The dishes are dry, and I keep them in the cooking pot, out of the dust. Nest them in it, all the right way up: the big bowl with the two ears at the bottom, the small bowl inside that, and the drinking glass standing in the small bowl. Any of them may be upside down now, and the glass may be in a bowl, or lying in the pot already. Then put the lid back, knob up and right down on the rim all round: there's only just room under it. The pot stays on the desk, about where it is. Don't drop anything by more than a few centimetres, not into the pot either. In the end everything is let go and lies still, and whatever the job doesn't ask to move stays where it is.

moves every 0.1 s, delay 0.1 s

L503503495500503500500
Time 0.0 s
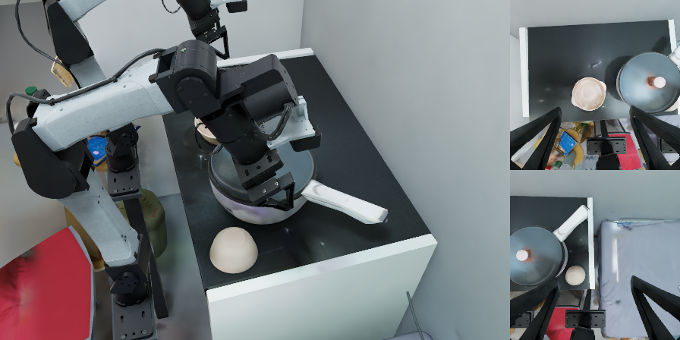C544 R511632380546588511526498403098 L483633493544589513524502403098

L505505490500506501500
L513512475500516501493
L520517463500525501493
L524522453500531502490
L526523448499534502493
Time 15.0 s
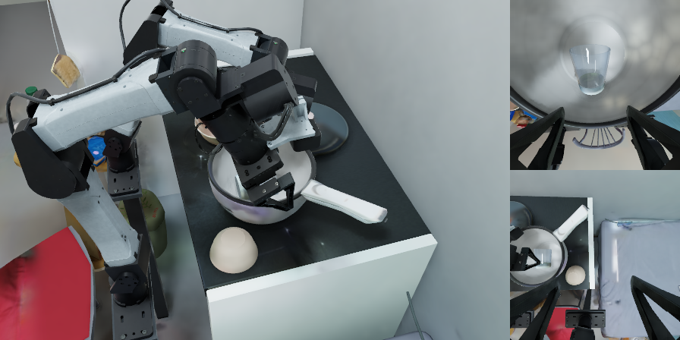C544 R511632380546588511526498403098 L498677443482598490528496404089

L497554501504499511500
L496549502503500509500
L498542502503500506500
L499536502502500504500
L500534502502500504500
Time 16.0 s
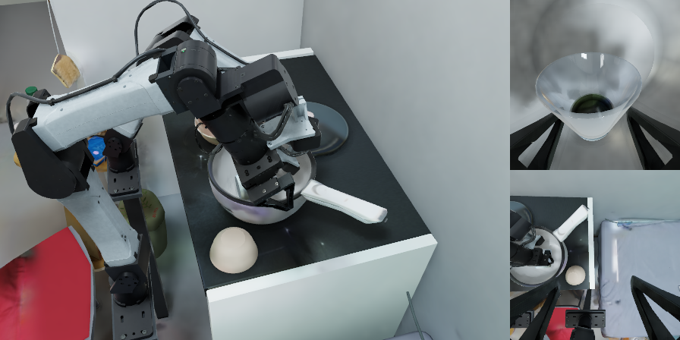C544 R511632380546588511526498403098 L498698442475597492529499404089

L498514503502500504500
L499513502502500503500
L499513502502500503500
L499510502502500503500
L500506502
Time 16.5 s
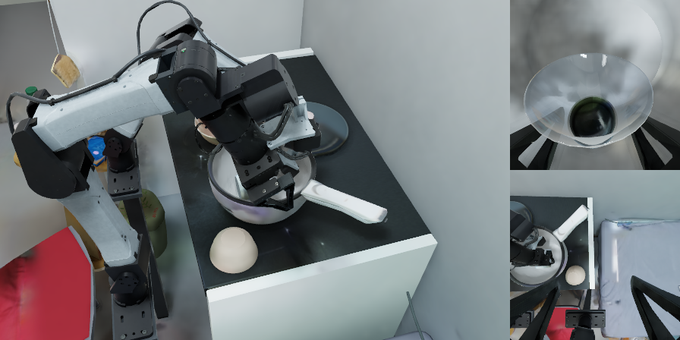C544 R511632380546588511526498403098 L498700442473596492529500404089

L501503501
L502500501
L502499501
L502499501
L502499501
L502499500
L502499500
L502499500
L502499500
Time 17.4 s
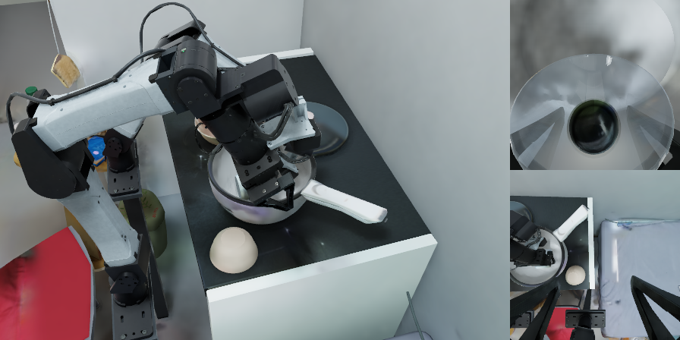C544 R511632380546588511526498403098 L498702443472596493529502404089

L502499500
hold
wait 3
L500500500500500500495
L500500500500500500495
L500500500500500500490
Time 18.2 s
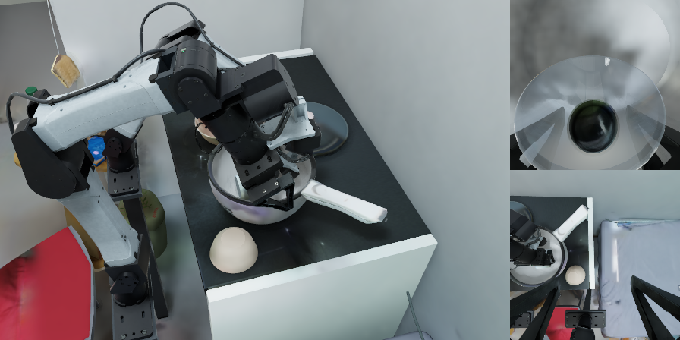C544 R511632380546588511526498403098 L498701443472596493529502404087

L500500500500500500490
L500500500500500500490
L500500500500500500490
L500500500500500500490
L500500500500500500490
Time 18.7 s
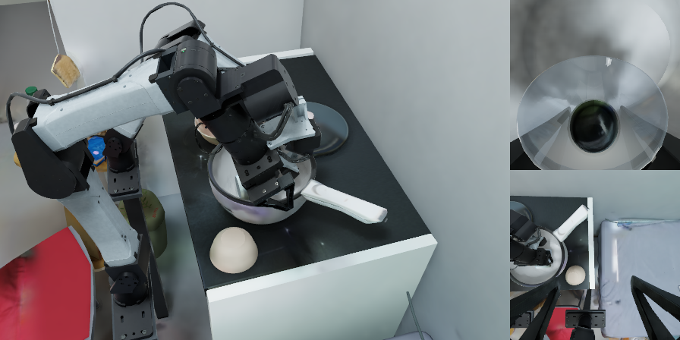C544 R511632380546588511526498403098 L498701443472596493529502404068

L500500500500500500490
L500500499500500500495
L500500500500500500495
L500494500499500499495
L500487500499500498505
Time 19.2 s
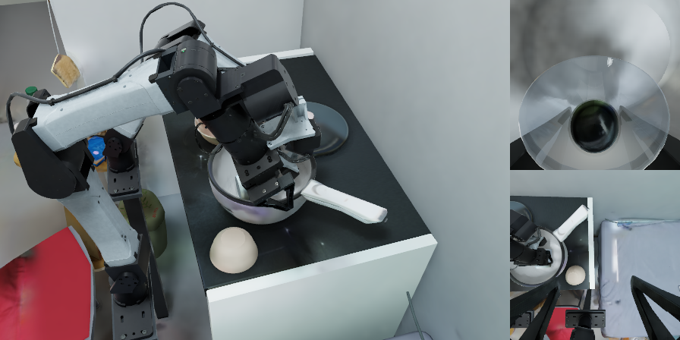C544 R511632380546588511526498403098 L498701443472596493529502404068

L501471499499500496500
L502454499498500494500
L504439499497500491500
L506428498497500487500
L506426501495500485500
L503428503495500486500
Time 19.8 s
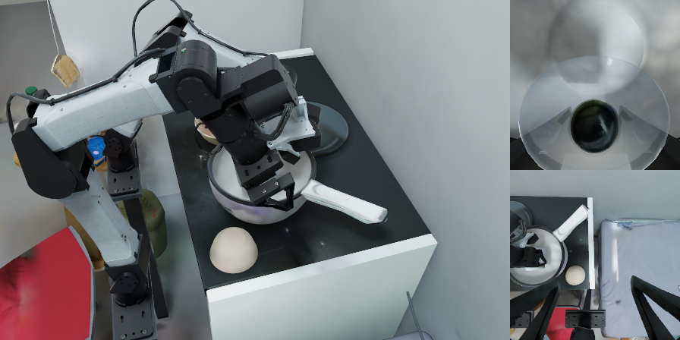C544 R511632380546588511526498403098 L498686443475597493529500404068

L500439518490500483500
L499447533485500480500
L495458554481500474500
L490468563480503470500
L486478565482506467500
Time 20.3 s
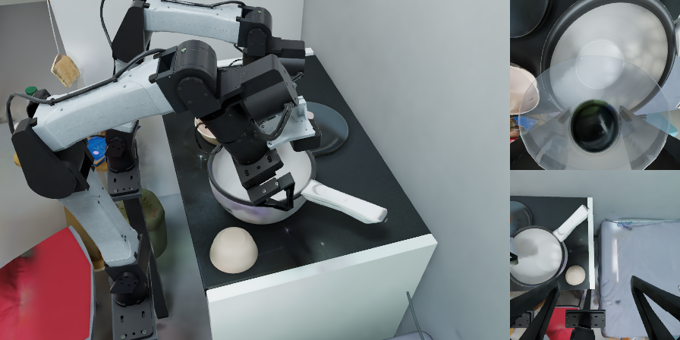C544 R511632380546588511526498403098 L500667457500598480532481407068

L486482562485509464500
L487488560491512462500
L489491559495513460500
L490497557500514460500
L491501556504515460500
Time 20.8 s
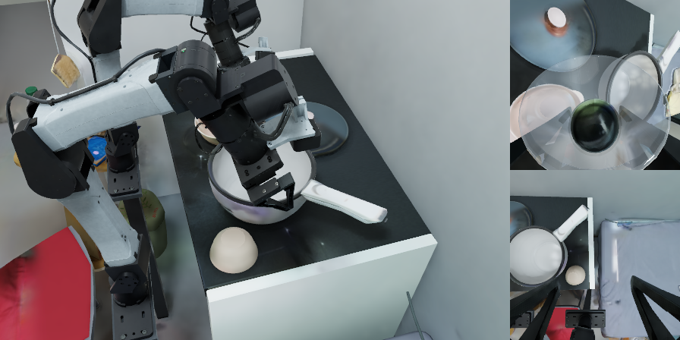C544 R511632380546588511526498403098 L497666491542586470522459411068

L492506554507516461500
L494512554509516462500
L495523552510517465500
L495526550512516465500
L496526549515516464500
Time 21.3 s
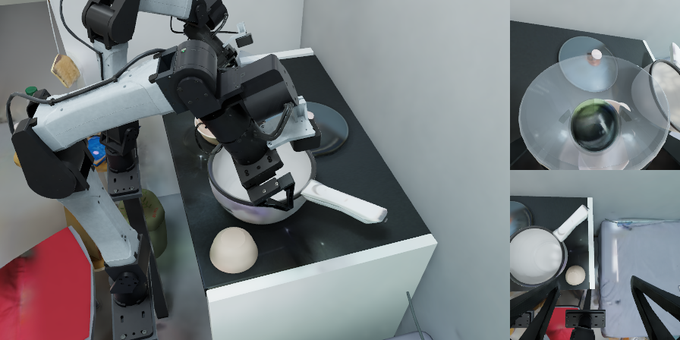C544 R511632380546588511526498403098 L494678524573564475495468405068

L496525549517515464500
L498525541517513467500
L500520537519511469500
L502512521514509475500
L502510510509507481500
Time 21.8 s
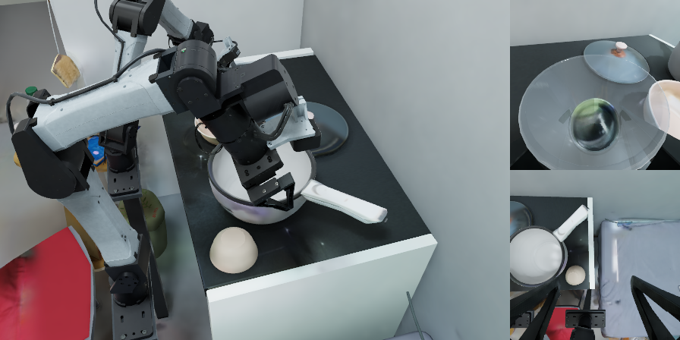C544 R511632380546588511526498403098 L492697541585547475479487403068

L502504503505505486500
L502500502503503488500
L500497502502502491500
L498498500501501493500
L497498500500501495500
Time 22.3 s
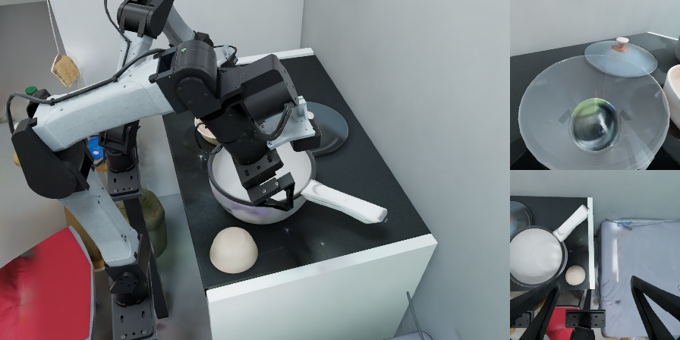C544 R511632380546588511526498403098 L493702543588539474473495404068

L497498499500500496500
L496498499499500496500
L496498498499500496500
L496498498499500496500
L496498498498500496500
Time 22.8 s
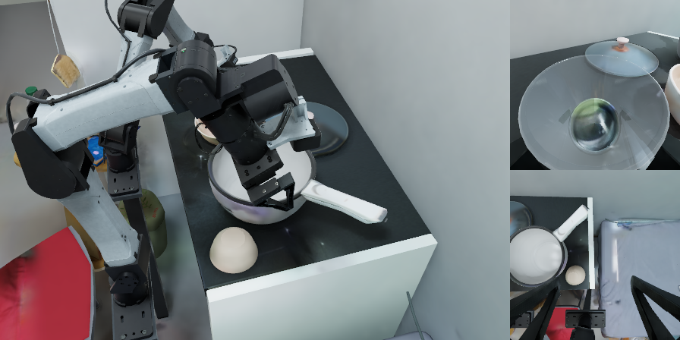C544 R511632380546588511526498403098 L494702543589538474473497404068

L496498497498500497500
L497498497499500497500
L499498497
L500498497
L500498498
